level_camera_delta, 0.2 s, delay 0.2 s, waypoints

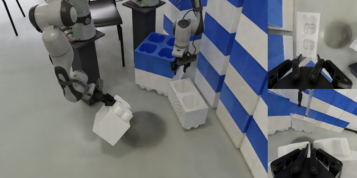R -137 1104 1103, 88 47 -6, 9 -30 -95, 11. L 258 1029 1300, 2 100 0, -95 2 -30, 63. Camera 1353, -2 67 75, 100 4 0

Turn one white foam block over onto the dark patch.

R506524514517519501540 L488543483501502501501
